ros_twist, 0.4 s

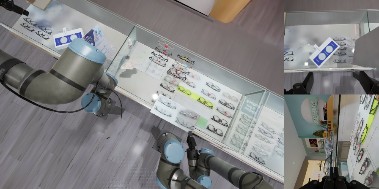R 148 -386 208, 84 54 0, 0 0 -100, 2. L 232 710 656, 34 0 -94, 0 -100 0, 88. Camera 82 -25 1207, 14 8 -99, 49 -87 0

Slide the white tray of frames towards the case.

right_twist: {linear: {x: 0.000, y: 0.000, z: 0.000}, angular: {x: 0.00, y: 0.00, z: 0.00}}
right_gripper: {position: 0.020}
left_twist: {linear: {x: 0.000, y: 0.000, z: 0.000}, angular: {x: 0.00, y: 0.00, z: 0.00}}
left_gripper: {position: 0.088}
